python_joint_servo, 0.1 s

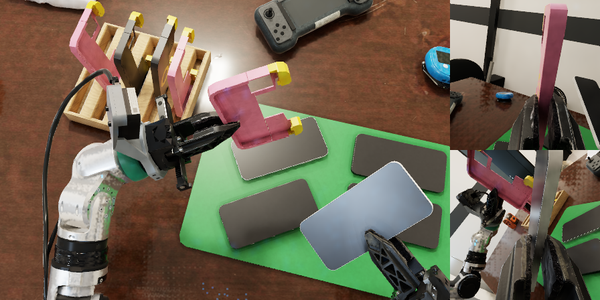R joints 13 -64 13 -22 97 1 40, 229 -135 167, 66 75 6, 48 -36 -80, 7. L joints -25 19 14 -5 -34 22 -62, 313 63 219, 43 -85 30, -90 -41 12, 10. Camera 120 25 705, 31 7 -95, 22 -98 0
right.servo_j([0.232, -1.120, 0.224, -0.375, 1.700, 0.010, 0.691])
right.gripper.move(0.007)
left.servo_j([-0.439, 0.330, 0.236, -0.091, -0.596, 0.388, -1.088])
left.gripper.move(0.010)

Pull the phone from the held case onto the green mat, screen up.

right.servo_j([0.402, -1.000, 0.201, -0.499, 1.782, -0.069, 0.488])
right.gripper.move(0.000)
left.servo_j([-0.412, 0.193, 0.311, -0.025, -0.497, 0.086, -0.994])
left.gripper.move(0.000)
